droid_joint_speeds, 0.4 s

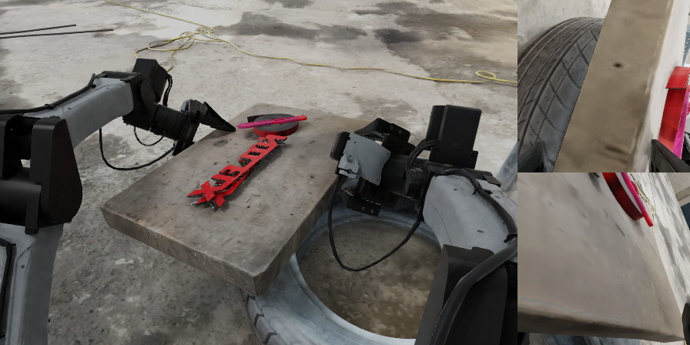R joints -8 82 63 -11 -44 -79, 413 -171 270, 72 60 -36, 58 -22 79, 98. L joints 0 126 119 -54 60 -38, 502 82 229, 25 -86 -44, 20 -40 90, 66. Camera -126 -109 630, 79 15 -59, 18 -98 0

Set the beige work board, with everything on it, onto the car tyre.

[-0.22, -0.14, -0.05, -0.10, -0.19, -0.08, 0.02, -0.23, 0.02, 0.12, 0.10, -0.02, -0.17, 0.40]
